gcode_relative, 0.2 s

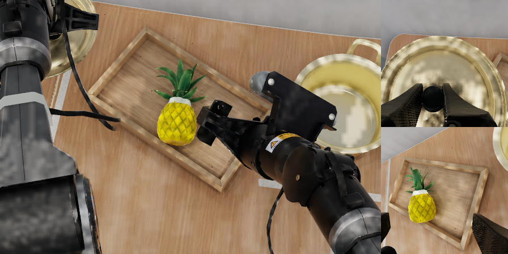R 290 12 124, 52 41 -75, -10 -84 -53, 95. L 394 298 179, 48 18 -86, 10 -98 -15, 23. Camera -53 22 911, 40 6 -92, 15 -99 0

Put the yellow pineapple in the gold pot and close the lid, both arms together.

T1 G91 G1 X9.4 Y16.7 Z2.2 A-4.0 B5.2 C4.5 S89.6
T2 G91 G1 X0.5 Y0.3 Z-0.1 A0.0 B0.0 C0.0 S16.4
